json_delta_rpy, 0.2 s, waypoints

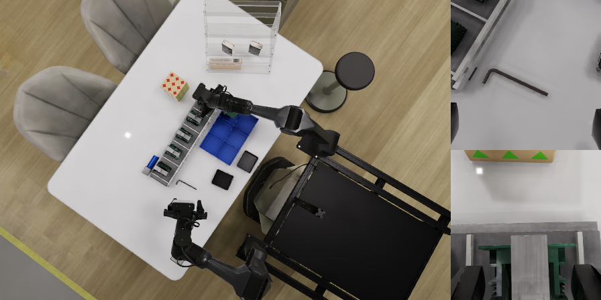R 558 -153 76, 50 2 -87, 3 -100 -1, 50. L 365 248 179, 33 -41 -85, -88 -47 -12, 79. Camera 326 31 1187, 3 -4 -100, -83 -56 0

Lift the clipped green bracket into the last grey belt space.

{"right": {"position": {"x": -0.1, "y": -1.9, "z": -7.3}, "rotation": {"roll": -0.3, "pitch": -0.2, "yaw": -0.4}, "grip": 0.39}, "left": {"position": {"x": 0.1, "y": 0.1, "z": 0.0}, "grip": 0.89}}
